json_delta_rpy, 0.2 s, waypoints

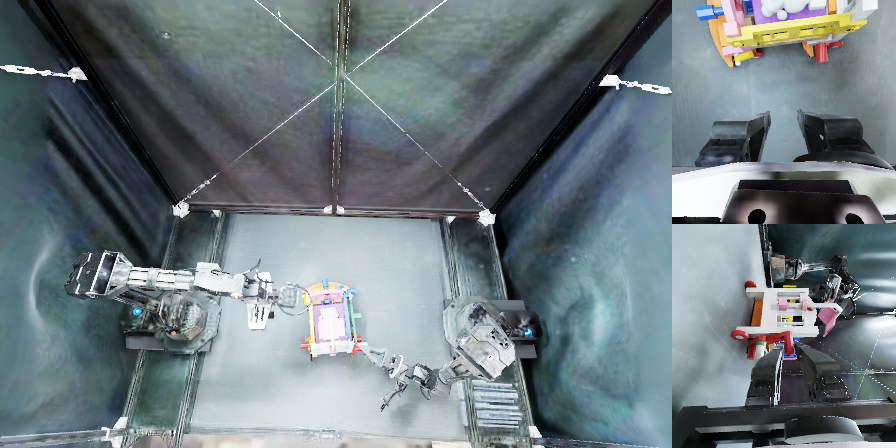R -86 -97 95, 38 93 1, -2 0 100, 14. L 3 173 183, -1 -26 -97, -100 0 1, 27. Camera -262 9 1215, 47 -1 -88, 2 -100 2

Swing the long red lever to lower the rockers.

{"right": {"position": {"x": 5.2, "y": -1.0, "z": -0.1}, "rotation": {"roll": 0.0, "pitch": -1.0, "yaw": 0.0}, "grip": 0.00}, "left": {"position": {"x": 0.0, "y": 0.2, "z": -0.2}}}
